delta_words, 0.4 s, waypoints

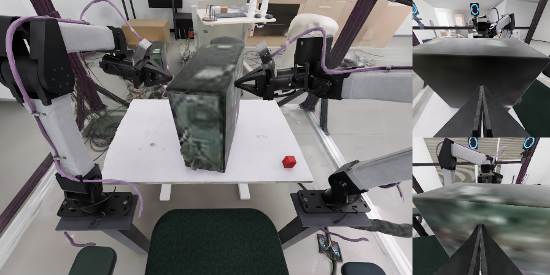R 98 265 448, -98 18 10, 11 2 99, 0. L -114 277 498, 98 13 -17, -17 -1 -99, 0. Camera 565, 1 74 67, 100 -2 0

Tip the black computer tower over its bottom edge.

R left 53 up 9 away 16 tipnear 1 cw 5 tipright 3 L left 13 down 4 away 2 tipnear 1 ccw 2
